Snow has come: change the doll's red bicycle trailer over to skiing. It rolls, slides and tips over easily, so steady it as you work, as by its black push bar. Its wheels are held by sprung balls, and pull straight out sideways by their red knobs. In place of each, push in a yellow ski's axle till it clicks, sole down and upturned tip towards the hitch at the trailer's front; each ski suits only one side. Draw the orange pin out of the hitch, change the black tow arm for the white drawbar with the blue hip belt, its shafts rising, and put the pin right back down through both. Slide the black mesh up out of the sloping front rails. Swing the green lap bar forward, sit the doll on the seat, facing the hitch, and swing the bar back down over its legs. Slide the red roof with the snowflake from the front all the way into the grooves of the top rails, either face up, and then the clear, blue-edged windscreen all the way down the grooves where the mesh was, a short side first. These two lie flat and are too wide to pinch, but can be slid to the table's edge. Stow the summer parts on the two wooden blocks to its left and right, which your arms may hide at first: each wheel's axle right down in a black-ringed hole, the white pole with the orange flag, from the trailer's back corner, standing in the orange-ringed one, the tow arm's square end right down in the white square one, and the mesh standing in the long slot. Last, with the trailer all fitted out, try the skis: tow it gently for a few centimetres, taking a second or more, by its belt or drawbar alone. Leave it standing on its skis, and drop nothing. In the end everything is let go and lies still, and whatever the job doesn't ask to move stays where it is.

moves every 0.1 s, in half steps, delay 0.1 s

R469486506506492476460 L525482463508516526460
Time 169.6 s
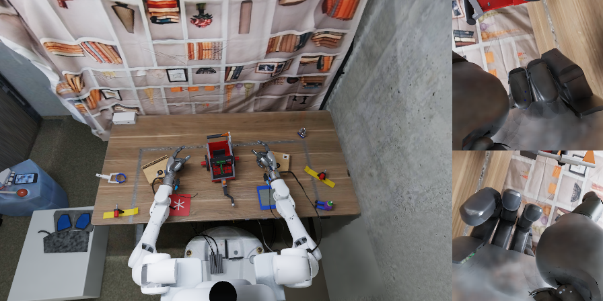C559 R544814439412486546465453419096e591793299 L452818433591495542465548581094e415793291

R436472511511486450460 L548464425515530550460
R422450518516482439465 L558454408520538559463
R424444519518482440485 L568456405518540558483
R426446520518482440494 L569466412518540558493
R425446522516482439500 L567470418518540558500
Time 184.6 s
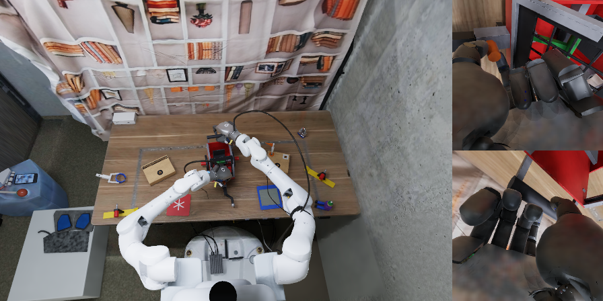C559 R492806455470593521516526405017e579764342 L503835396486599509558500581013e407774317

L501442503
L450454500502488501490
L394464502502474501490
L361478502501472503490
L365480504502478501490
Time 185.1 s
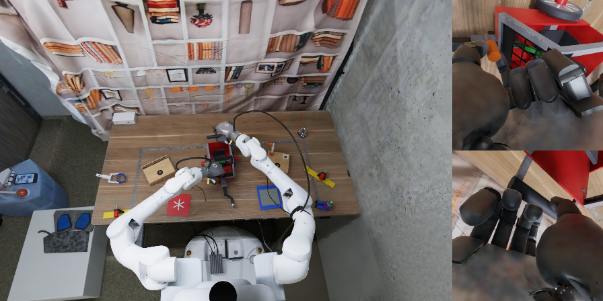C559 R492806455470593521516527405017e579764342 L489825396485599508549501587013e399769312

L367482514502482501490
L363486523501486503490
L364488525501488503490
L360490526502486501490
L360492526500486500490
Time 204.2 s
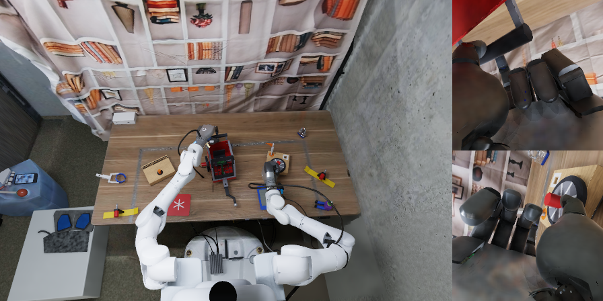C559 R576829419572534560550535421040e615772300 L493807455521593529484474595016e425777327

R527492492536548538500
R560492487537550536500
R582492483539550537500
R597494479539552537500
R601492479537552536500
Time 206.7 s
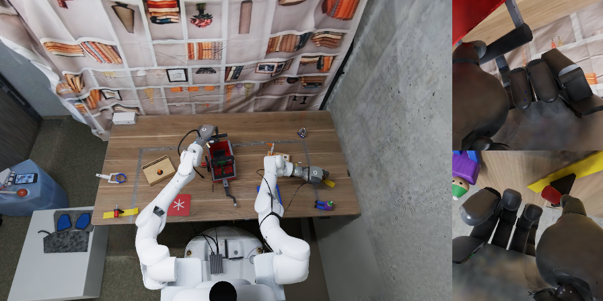C559 R635833407548587512424534555040e551771339 L493807455521593529484474595016e425777327

R512514503
R521530507
R530544507
R530548507
R518530504
R504514500
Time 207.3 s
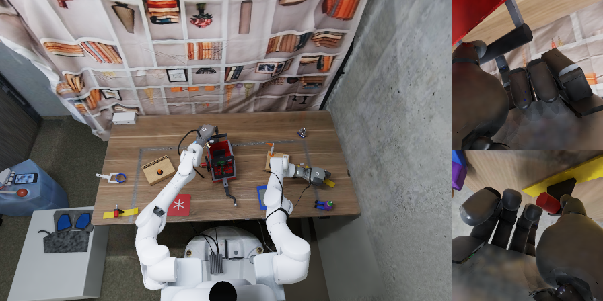C559 R641840408548587512424535555040e561767343 L493807455521593529484474595016e425777327

R497504501
hold
hold
R500500500500500500460
R500500500500500500460
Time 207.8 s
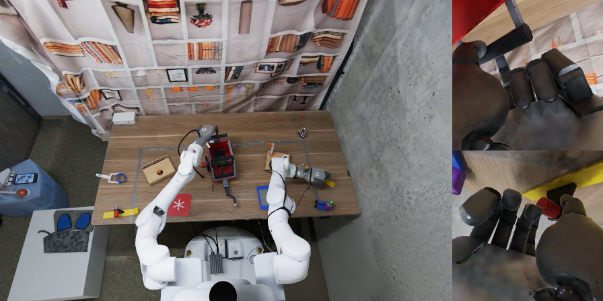C559 R641841408548587512424534555030e563765344 L493807455521593529484474595016e425777327

R500500500500500500483
R500500500500500500484
R498500499500500500484
R498500499
R500500500
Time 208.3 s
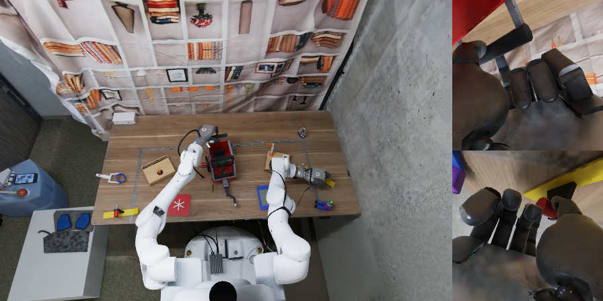C559 R641841408548587512424534555020e563765344 L493807455521593529484474595016e425777327

R500502500
hold
hold
hold
hold
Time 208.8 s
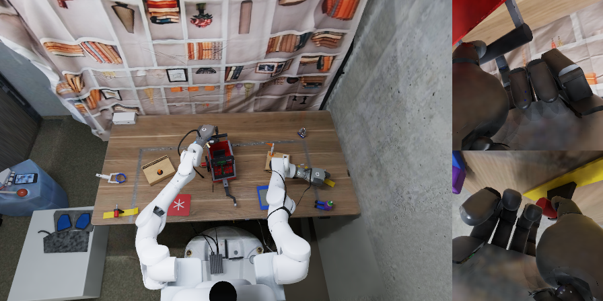C559 R641841408548587512424534555020e561767342 L493807455521593529484474595016e425777327

R492472499504490502490
R483446499505480502490
R463442495510470498490e405626379
R451450498513460495490e439626360
R445470496511456496490e470612354
R449484491509458495490
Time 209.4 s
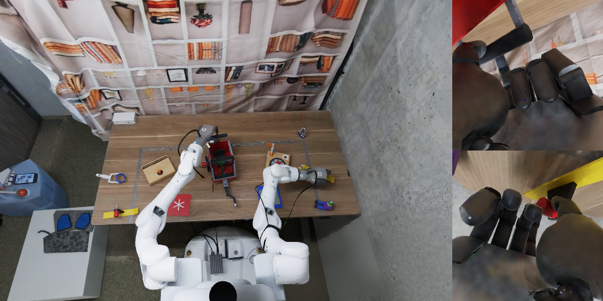C559 R637833409542587526414530540020e549785324 L493807455521593529484474595016e425777327

R459484493509462495490
R466482492511462496490
R465484491510462498490
R466486487508462497490e546538391
R465486489508462497490e555528395
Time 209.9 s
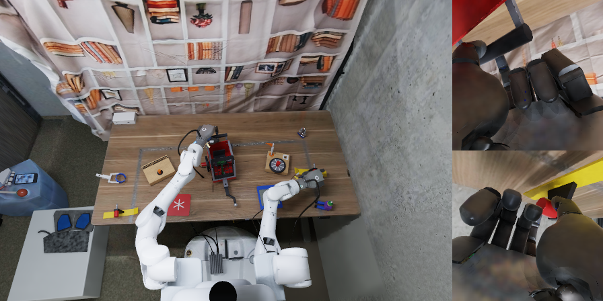C559 R627829408531583546405529512020e550800296 L493807455521593529484474595016e425777327

R465484491507462494490
R462484492506462496490
R463486490506464496490
R465486489508464497490
R465486489508464497490
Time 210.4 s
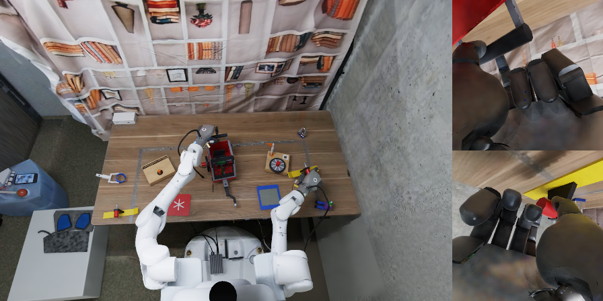C559 R617826408515579559406531482020e561804274 L493807455521593529484474595016e425777327

R465486489507464494490
R465486489506464492490
R465488491506464492490
R465488491506464492490
R462488492506464492490e563478462
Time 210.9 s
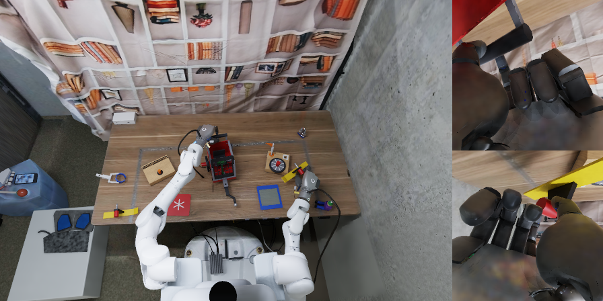C559 R607823407497575566418536455020e572802260 L493807455521593529484474595016e425777327

R462488492506464492490
R459492493504464491490
R459494493504464491490
R460494497504464491490
R459494499504464491490
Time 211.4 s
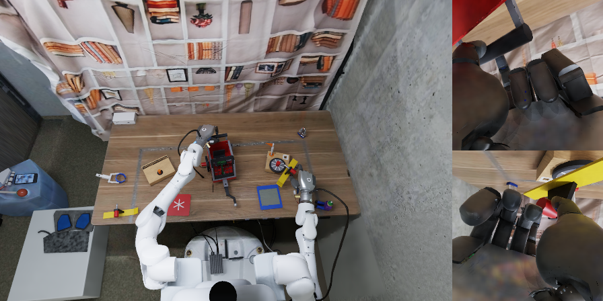C559 R595820406480573566439543434020e586797255 L493807455521593529484474595016e425777327

R457494503504464491490
R456494507504464491490
R454494515503464493490
R450492519503462493490
R446492524502462490490
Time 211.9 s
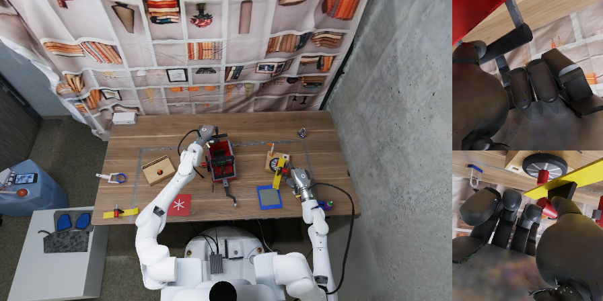C559 R583819407465573559466549420020e599792261 L493807455521593529484474595016e425777327

R447494527502464490490
R441496535501464492490
R437500540500464491490
R458498530501478494490
R460504531500484496490
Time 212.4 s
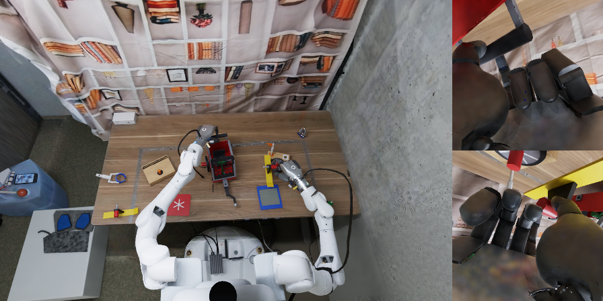C559 R570819414454576547495551414020e606787279 L493807455521593529484474595016e425777327

R448516534496482494490
R437516538496478494490
R439516543496486494490
R443524545493492495490
R438530542493494497490
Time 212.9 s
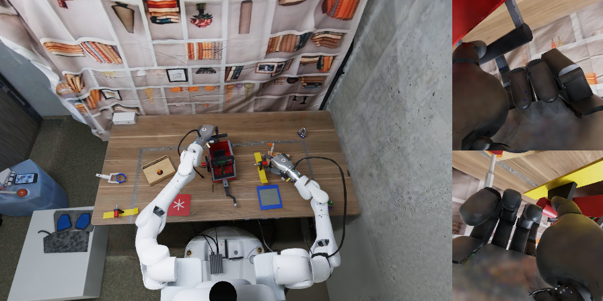C559 R558824422453580538509547412020e604786295 L493807455521593529484474595016e425777327

R438532542493496497490
R439532543493498497490
R439532543492498499490
R460518526
R463516525495498498490
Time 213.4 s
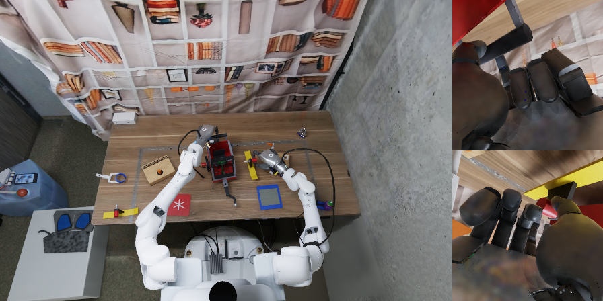C559 R545832431455584531513541410020e596786307 L493807455521593529484474595016e425777327

R463522530495498498490
R456520531495498498490
R461516524
R470512519496500498490
R476510516
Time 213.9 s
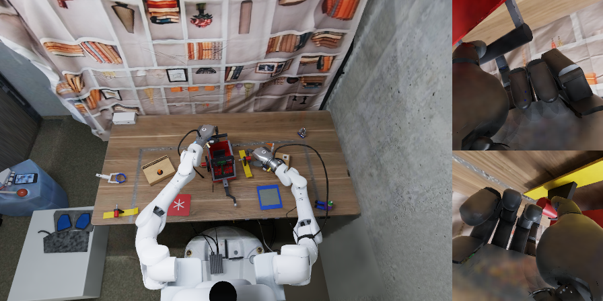C559 R538838437457586527515536408020e591785316 L493807455521593529484474595016e425777327

R478506514
R482506512498498499490
R484506511
R484504511
R483504510498500499490
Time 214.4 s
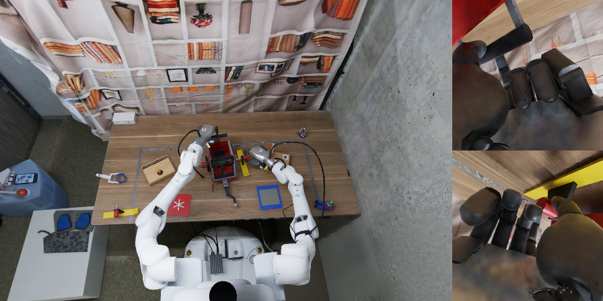C559 R535840440458587525515534407020e588784320 L493807455521593529484474595016e425777327

R484504506
R489502504
R493502501
R496502500
R496502500
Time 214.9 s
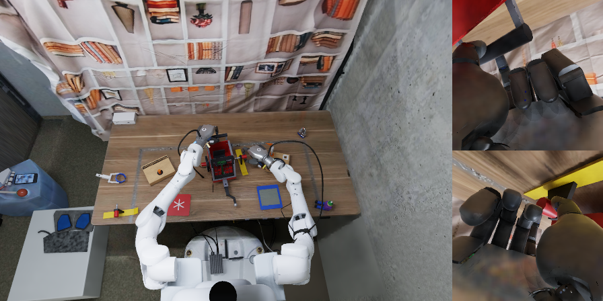C559 R533840441458587525515534407020e586784321 L493807455521593529484474595016e425777327

R496502498
R496502498
R496502498
R496502498
R496502498
R496500498
R496500498
R496500498
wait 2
R486504498502498501490
R476506496505496502490
R470506493
R473502492
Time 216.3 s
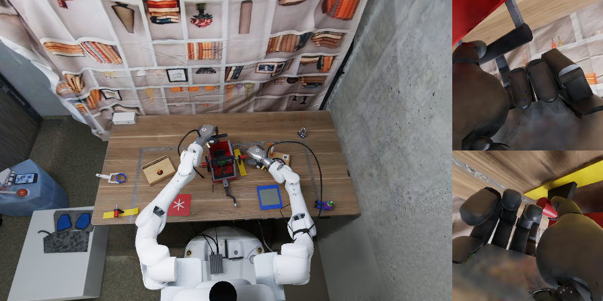C559 R530841441457586526516536408020e585784321 L493807455521593529484474595016e425777327

R483500495
R491500496
hold
hold
R486500496
R475500493
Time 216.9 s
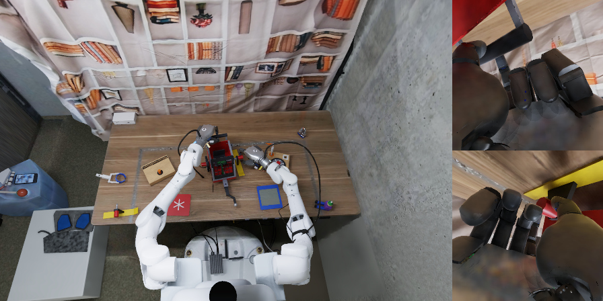C559 R527841440457586526517536408020e584785321 L493807455521593529484474595016e425777327

R466500492
R468500493
R468500493
R463500490
R485500495
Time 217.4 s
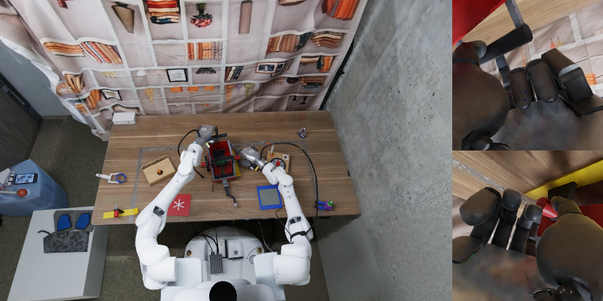C559 R522841439457586526516536408020e583787319 L492807455521593529484474595016e425777327

R509498500
R510500498 L503498497
R506500501
R504500502
hold
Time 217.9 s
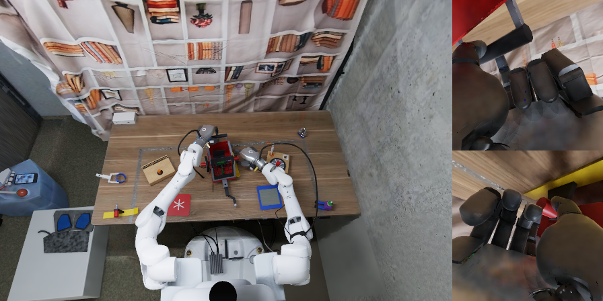C559 R521841439457586526517536408020e582787319 L493807454521593529484474595016e425777327

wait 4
R502498501498502499518
R502498501498502499518
R502498501500502500515
hold
hold
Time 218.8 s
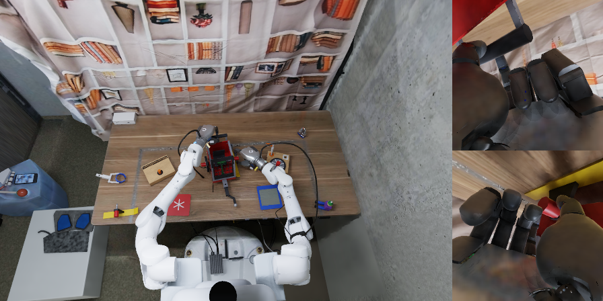C559 R522841439457587526516535408031e583787318 L493807454521593529484474595016e425777327

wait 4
R514470489501498498500
R529442478503494499500
R550426456518480484500
R561432437529468469500
R557446425536462459500
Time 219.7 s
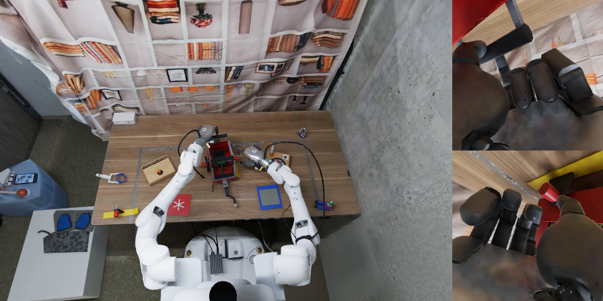C559 R528830433460587528527540412032e591786313 L493807454521593529484474595016e425777327

R551456424538458458500
R535470421539456456500
R526478422537458455500
R501488418536458457500
R487496416536458457500
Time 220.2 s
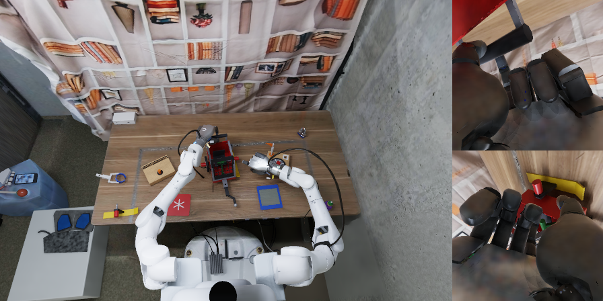C559 R537821415480586547570546445032e609778304 L493807454521593529484474595016e425777327

R461508411538456458500e541464466
R441516411538456458500e534470473
R420538404536456459500
R409550403533456460500
R400564405530458461500
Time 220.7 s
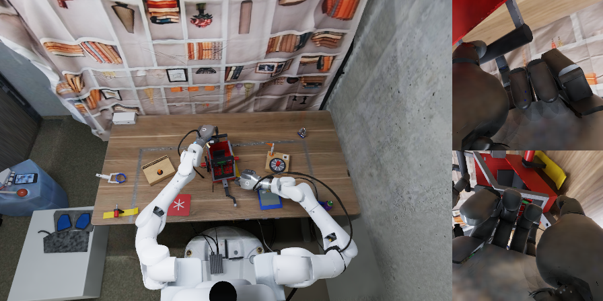C559 R526825395489571570596525489032e616772297 L493807454521593529484474595016e425777327

R395570410531460464500
R413554429522468475500
R433538444513478486500
R468516477508490492500
R487506490
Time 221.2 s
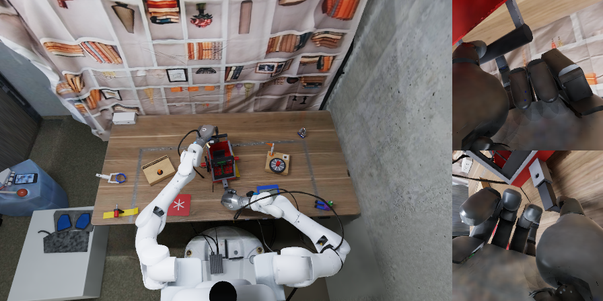C559 R508838380486559580599501517032e612777298 L493807454521593529484474595016e425777327

hold
hold
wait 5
R499510513
R497518523504498502500
R495526535505496502500
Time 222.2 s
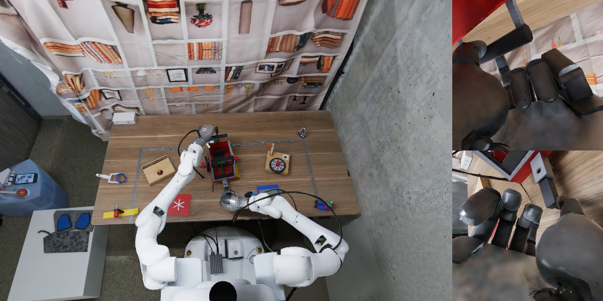C559 R507839381485557581598500518032e611778299 L493807454521593529484474595016e425777327

R494534539506496501500
R498524525
R497510507
hold
hold
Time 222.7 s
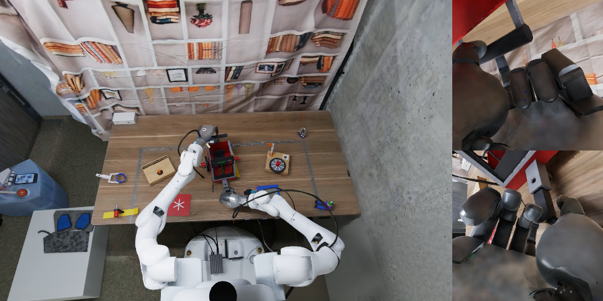C559 R506844386484555582598499520032e609780301 L493807454521593529484474595016e425777327

hold
hold
R500500500499500502467
R500500500500500500467
R501500498500500500487
R501500498500500500487
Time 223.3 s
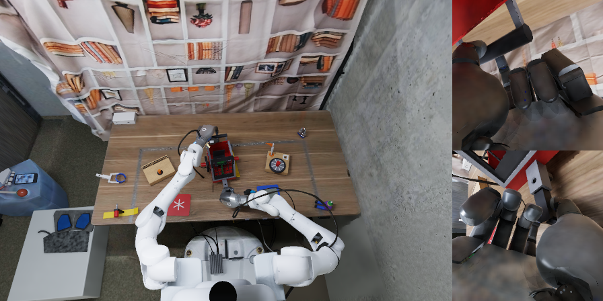C559 R506844386483555582598500520016e609780301 L493807454521593529484474595016e425777327

R501500498500500500487
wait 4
R503500484
R507500470
R507502459
R506504452 L497498503
R508502458
R508502458
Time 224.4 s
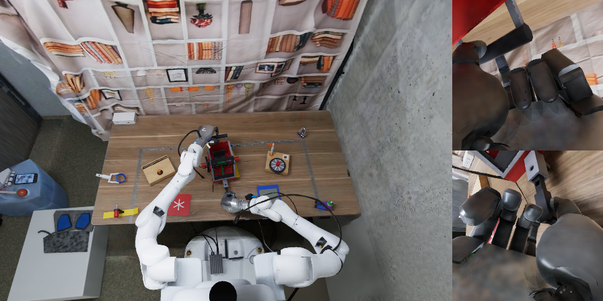C559 R508844379483554582598500520016e613777296 L493807454521593529484474595016e425777327

R505446465502508521490
R499392467504516541490
R501366472505520548490
R505370469503520547490
R503370469502518549490
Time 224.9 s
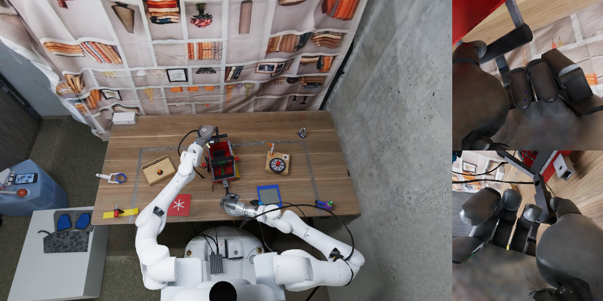C559 R507822371478547585596527510016e621769284 L493807454521593529484474595016e425777327

R502372466504518550490
R507374470503520552490
R508376471503520554490
R538406499503522558490e481532419
R564436524502522564490e462564413
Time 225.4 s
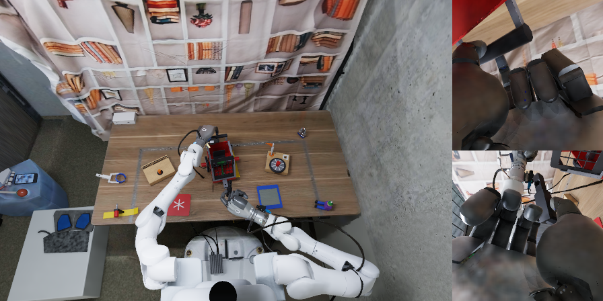C559 R508789365474531591574567498016e625761271 L493807454521593529484474595016e425777327

R602480560501528566490
R617504576502528564490
R620518584501528562490
R618514585504528561490
R615510586504528561490
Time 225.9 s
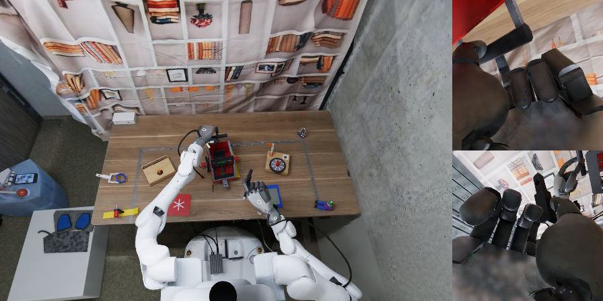C559 R533784380480515597524597490016e612779258 L493807454521593529484474595016e425777327

R613508587502528560490
R607506591500530559490
R604504592498532558490
R602502595494534559490
R604500596492536558490
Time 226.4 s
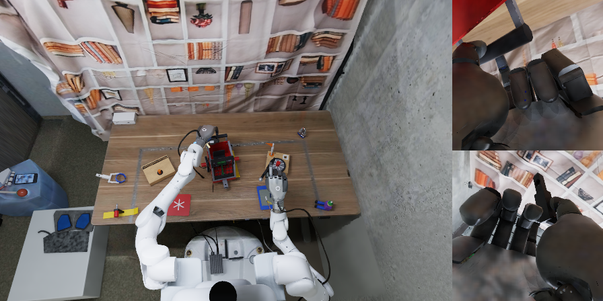C559 R561786401500511599469594489016e592795264 L493807454521593529484474595016e425777327

R603500598490538557490
R601500597490538557490e401532576
R589510590488536558490e398522584
R581524584484536561490
R556548571477534558490
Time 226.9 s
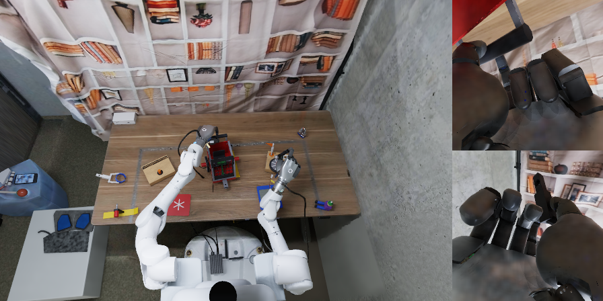C559 R587792425523532592422562497016e569803282 L493807454521593529484474595016e425777327

R534564561473532556490
R513538536483518534490
R501504518497506512490
R500494504
hold
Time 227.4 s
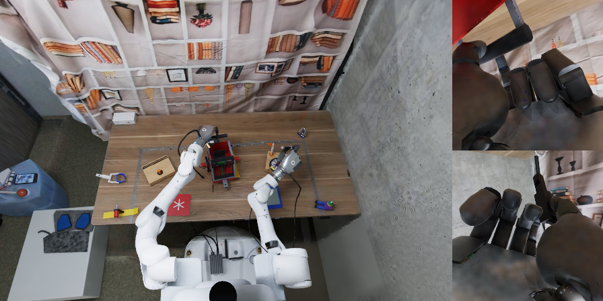C559 R592800432525549584409542503016e557801296 L493807454521593529484474595016e425777327

hold
hold
R502540516484510521490
R507584529470522544490
R502598540465526555490
R503594543465528555490
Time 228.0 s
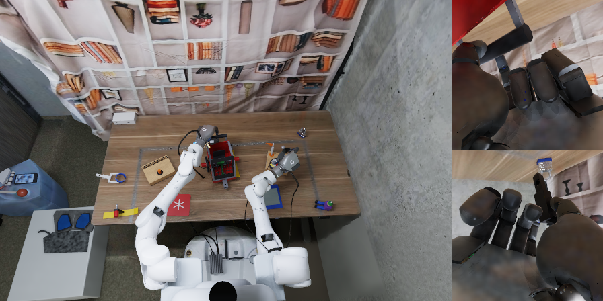C559 R593812435522564573403525507016e552798304 L493807454521593529484474595016e425777327

R506570536471522542490
R504548530479516532490
R504522515491510516490
R501508507498504505490
hold
